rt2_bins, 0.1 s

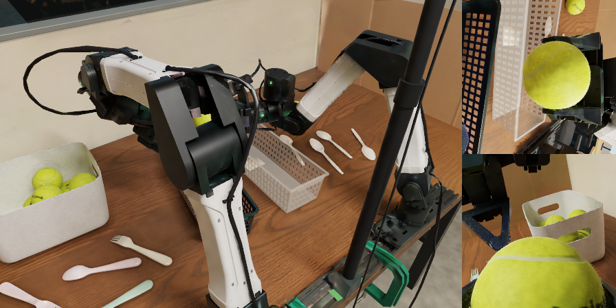R 399 39 215, 28 96 1, 93 -26 -25, 65. L 385 116 253, 13 -82 -56, 7 -55 83, 91. Camera -193 437 655, 63 -49 -60, -61 -79 1

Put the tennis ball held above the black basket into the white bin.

0 128 128 128 128 128 128 191 128 128 128 129 128 129 0
